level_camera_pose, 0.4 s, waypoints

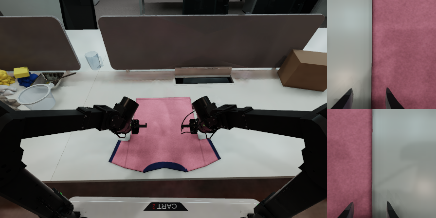R 159 580 394, -1 89 46, 100 -1 4, 34. L -153 578 390, -1 88 47, 100 1 1, 33. Camera 621, 0 75 66, 100 0 0
R540645348499589546600499504034 L462644347499588547600501501033

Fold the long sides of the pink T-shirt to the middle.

R539651350500587549600499502034 L463652348499587549600500501034
